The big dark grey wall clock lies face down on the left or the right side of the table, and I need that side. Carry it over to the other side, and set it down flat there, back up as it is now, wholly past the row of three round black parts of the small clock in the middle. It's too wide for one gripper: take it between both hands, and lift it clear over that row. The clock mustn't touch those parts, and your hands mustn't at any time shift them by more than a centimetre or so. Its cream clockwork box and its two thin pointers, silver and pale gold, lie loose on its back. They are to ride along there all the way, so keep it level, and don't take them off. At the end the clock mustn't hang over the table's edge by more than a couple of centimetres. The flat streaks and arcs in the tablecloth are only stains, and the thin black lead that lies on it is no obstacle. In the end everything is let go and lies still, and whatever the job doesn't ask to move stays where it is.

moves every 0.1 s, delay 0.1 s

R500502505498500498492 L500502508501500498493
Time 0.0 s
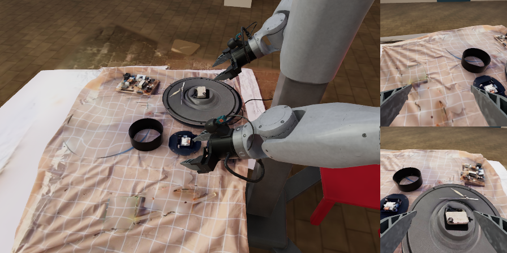C546 R520644453421562504504498600082e612549488 L498642359425560530537500593083e585552295

R499505511497500497492 L500505517501500496492
R497508522495500495495 L499507533502500492495
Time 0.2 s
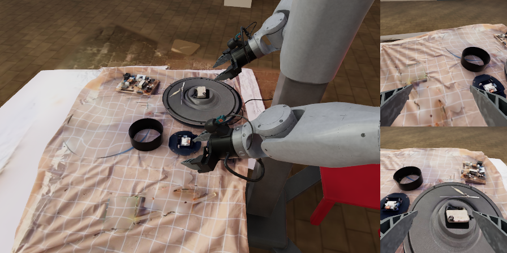C546 R520645454423563503504500600077e612548488 L498643360427561530537500593078e585553296

R497511529493500493500 L498509543503500489500
R495513538492499492500 L496510554505500488500
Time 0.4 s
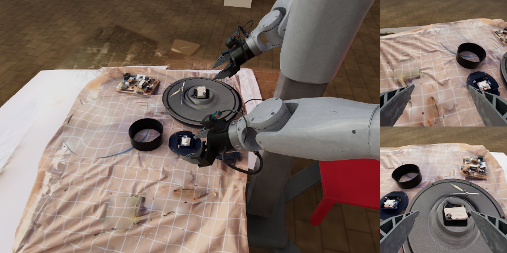C546 R520647458426567499504505600075e610547490 L499646367432567530537496593076e584557299

R495515542491499490500 L497513559505500487500
R494516545492500490500 L498515562505500486500
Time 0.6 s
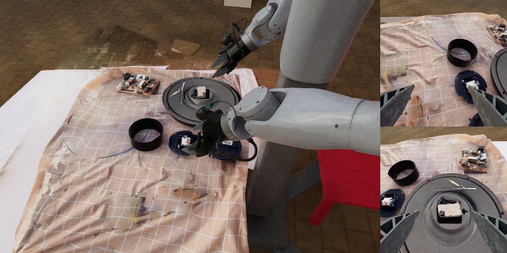C546 R520650464431572494504513599075e608545493 L499649377438572532537490592076e582562305

R493516544491500490500 L498515562505500485500
R494518543491500490500 L499516562505500485500
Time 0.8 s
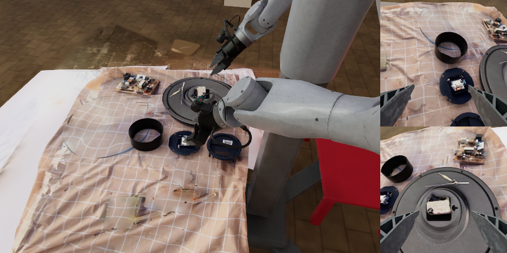C546 R519654472437577488505520598075e605543496 L499653389447577535536483592076e579568313

R493518545491500491500 L499517562505501486500
R492519543490501491500 L501518561504501486500
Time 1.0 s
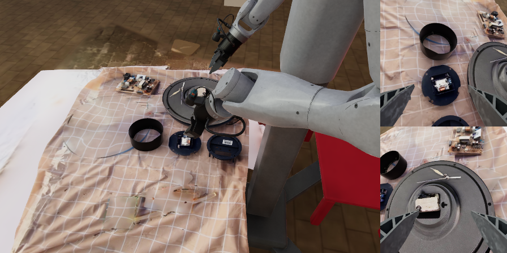C546 R519658479443580481506526596075e602544496 L499657401456582537534476591076e575573322

R492520541490501490500 L503519561504500485500
R492518534491501491500 L504518554504500487500
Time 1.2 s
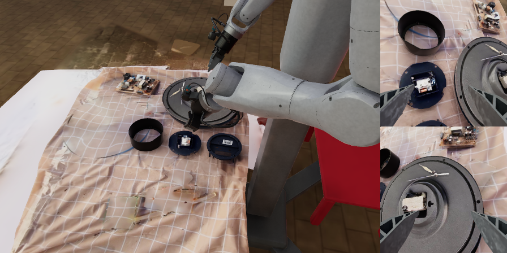C546 R518662487450583475508533594075e597547496 L500661413465585540531471590076e571577332

R490516530493501493500 L503516546503500489500
R491512521495501496500 L503512532502500492500
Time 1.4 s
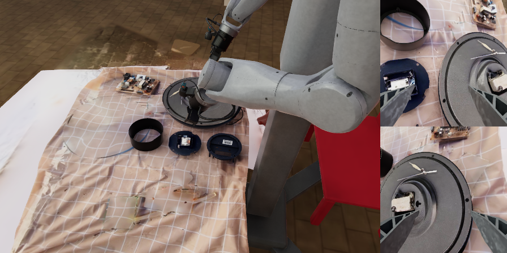C546 R518666494456584470510538592075e592551495 L501665423473587542528466590076e566579341

R492509515497501497500 L502507524502500494500
R496504506 L501504511501500497500
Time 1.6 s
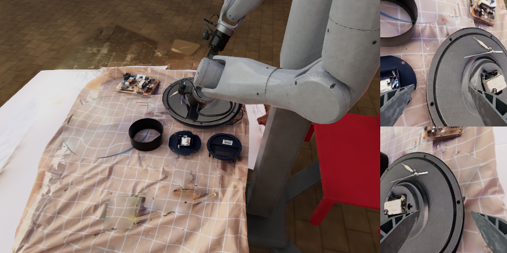C546 R516668498458585467512541591075e586554493 L501667428477587543527463589076e563579346

R497501502 L499501505
hold
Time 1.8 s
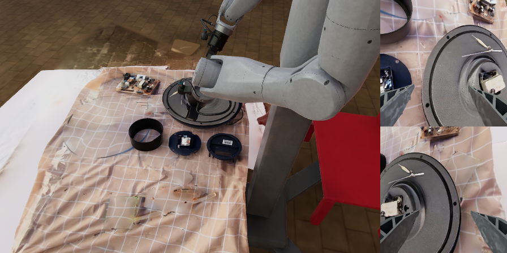C546 R516669499459585467513541590075e584555493 L502668430479587544526462589076e562579348

hold
L499499501
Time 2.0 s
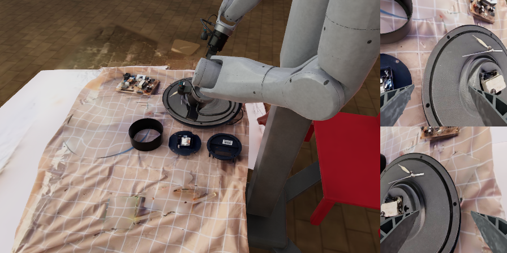C546 R515669499459585467513541590075e584555493 L501668430479587544526462589076e562579348

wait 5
R501506498 L499506502
R502513496500502500500 L498512503500501500500
R500519494 L500519502
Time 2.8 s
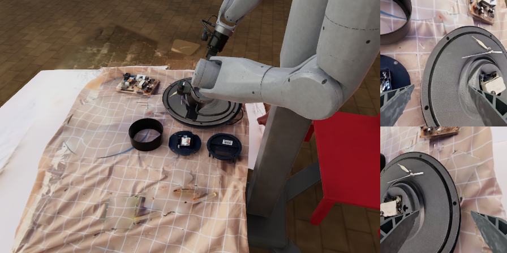C546 R516671499459585467513541590075e583556492 L501669431479587544526461589076e561579348

R499522494 L501522503
R497520492 L503521505
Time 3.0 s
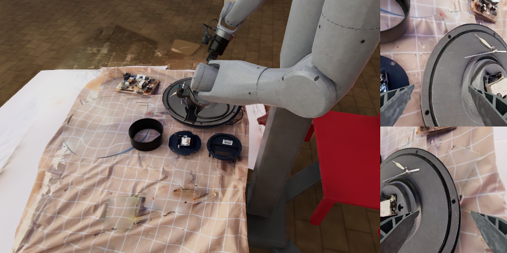C546 R516675498459585468514541590075e581559489 L501673431479587544526461588076e559579350

R496517490 L503518506
R496510493e489507491 L502510504e492499505
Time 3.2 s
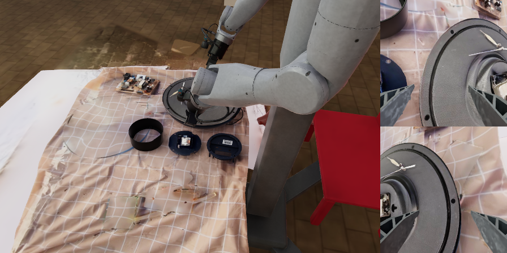C546 R516678496459585468514541590075e578561487 L501677433479587544526461588076e556579352

R497507494 L502507502
R498503497e496503496 L501504501e494500499
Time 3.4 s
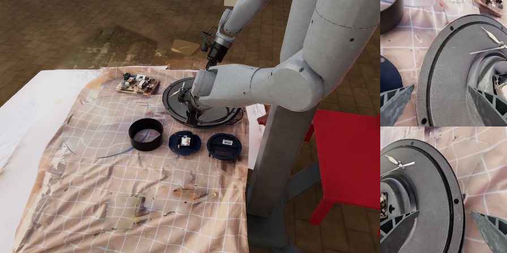C546 R516680495459585467514541590075e576563485 L501678434479587544526461588076e555578353

R499505495 L502507501
R498504495 L501505501
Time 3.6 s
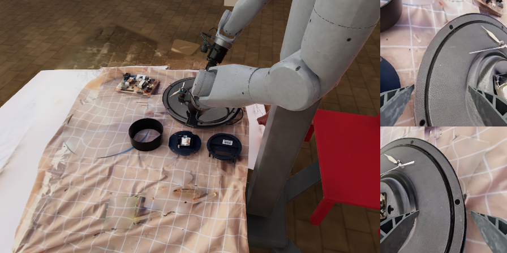C546 R516681494459585467514541590075e575563484 L502679434479587544526461588076e554578353

R498503493 L502504501
R498501496 L501501502
